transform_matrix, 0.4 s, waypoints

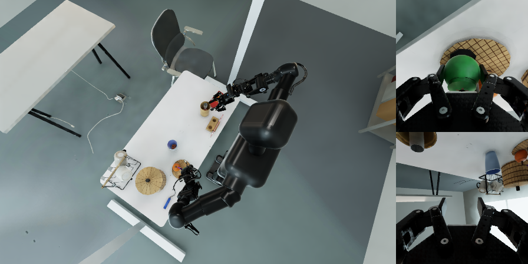R 337 -216 280, 61 61 -51, -66 74 10, 57. L 260 243 42, 37 -21 -91, 50 87 1, 62. Camera 147 261 1297, 16 -25 -95, -85 -53 0
right matrix: -0.438 -0.660 0.610 0.337 -0.277 0.745 0.607 -0.216 -0.855 0.097 -0.509 0.280; gripper: 0.057
left matrix: -0.783 0.502 0.367 0.260 0.457 0.865 -0.208 0.243 -0.422 0.005 -0.907 0.042; gripper: 0.062

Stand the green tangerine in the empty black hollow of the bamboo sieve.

right matrix: -0.438 -0.661 0.610 0.337 -0.277 0.744 0.608 -0.216 -0.855 0.097 -0.509 0.280; gripper: 0.058
left matrix: -0.783 0.501 0.369 0.262 0.455 0.866 -0.208 0.243 -0.423 0.005 -0.906 0.032; gripper: 0.055
